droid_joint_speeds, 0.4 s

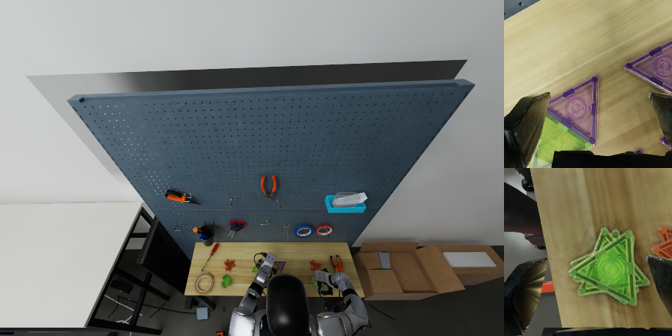R joints -26 -54 33 36 0 -12 56, 213 -233 47, 5 46 -89, 99 -16 -3, 82. L joints -31 3 -20 27 -6 41 6, 306 38 42, 55 -16 -82, -44 -89 -12, 81. Camera -51 79 1237, 69 5 -73, 3 -100 -4

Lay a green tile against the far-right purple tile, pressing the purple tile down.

[0.00, 0.00, 0.00, 0.00, 0.00, 0.00, -0.01, 0.00, 0.00, 0.00, 0.00, 0.01, 0.00, 0.00, 0.00, 0.00]
